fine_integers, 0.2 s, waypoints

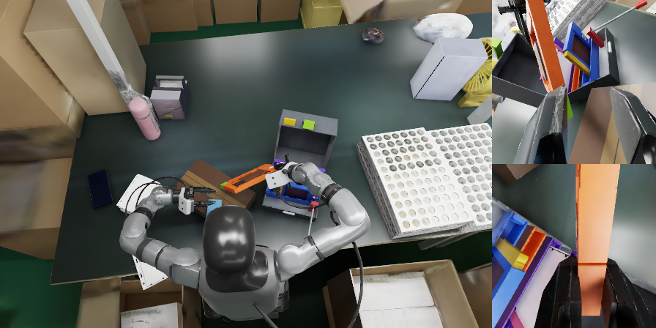R 332 -135 207, 50 43 -75, 73 27 63, 14. L 251 86 190, 2 -98 -19, -71 12 -69, 33. Camera -131 -30 1120, 47 0 -88, -5 -100 -2
33210,-13526,20740,14890,23296,9882,1391,25070,8578,18957,8253,-19405,16206,3277

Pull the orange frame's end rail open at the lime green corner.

33200,-13392,20714,14824,23340,9912,0,25678,8657,19353,8676,-18461,17147,3156
